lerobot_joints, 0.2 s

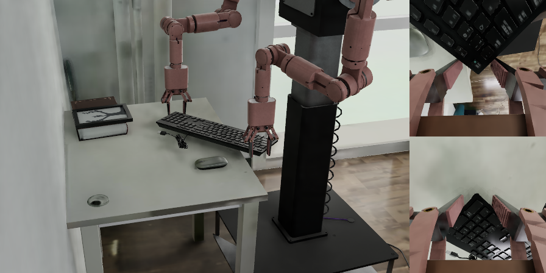R joints -68 103 103 -71 -9 89 104, 449 -236 53, 1 -1 -100, -99 14 -1, 52. L joints -89 -112 147 -90 10 101 29, 268 152 51, -1 2 -100, -99 13 1, 52. Torso joints 243. Base. Head 0 52. Camera 898 1509 867, -27 -85 -45, -95 31 0
{"right_j1.pos": -68.5, "right_j2.pos": 103.5, "right_j3.pos": 102.8, "right_j4.pos": -71.4, "right_j5.pos": -8.6, "right_j6.pos": 88.6, "right_j7.pos": 104.3, "right_grip.pos": 64, "left_j1.pos": -88.9, "left_j2.pos": -112.4, "left_j3.pos": 146.8, "left_j4.pos": -90.2, "left_j5.pos": 10.4, "left_j6.pos": 101.0, "left_j7.pos": 28.6, "left_grip.pos": 64, "t1.pos": 243.0, "forward.pos": 0.0, "left.pos": 0.0, "turn_left.pos": 0.0, "pan.pos": 0.0, "tilt.pos": 51.6}

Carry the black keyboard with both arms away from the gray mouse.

{"right_j1.pos": -68.5, "right_j2.pos": 103.5, "right_j3.pos": 102.8, "right_j4.pos": -71.4, "right_j5.pos": -8.6, "right_j6.pos": 88.6, "right_j7.pos": 104.3, "right_grip.pos": 54, "left_j1.pos": -88.9, "left_j2.pos": -112.3, "left_j3.pos": 146.8, "left_j4.pos": -90.2, "left_j5.pos": 10.4, "left_j6.pos": 100.9, "left_j7.pos": 28.6, "left_grip.pos": 54, "t1.pos": 243.0, "forward.pos": 3.4, "left.pos": -3.8, "turn_left.pos": -1.1, "pan.pos": 0.0, "tilt.pos": 51.6}
